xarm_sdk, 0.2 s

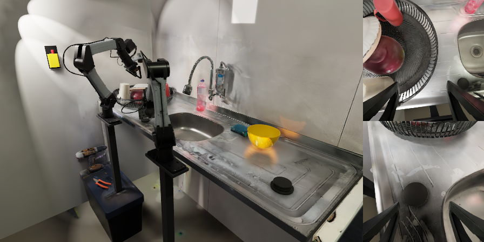R 174 116 171, 32 74 -59, 92 -40 0, 76. L 243 349 365, 51 -5 -86, -9 -100 0, 72. Camera -460 -996 664, 57 72 -39, 78 -62 0
right.set_servo_cartesian([174.2, 115.7, 170.7, -179.8, -54.2, 66.2])
right.set_gripper_position(658)
left.set_servo_cartesian([243.5, 349.0, 364.6, 179.8, -30.7, -5.0])
left.set_gripper_position(626)

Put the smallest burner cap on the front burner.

right.set_servo_cartesian([172.2, 122.4, 174.4, -180.5, -55.7, 68.4])
right.set_gripper_position(654)
left.set_servo_cartesian([243.5, 349.0, 364.6, 179.7, -30.8, -5.0])
left.set_gripper_position(627)
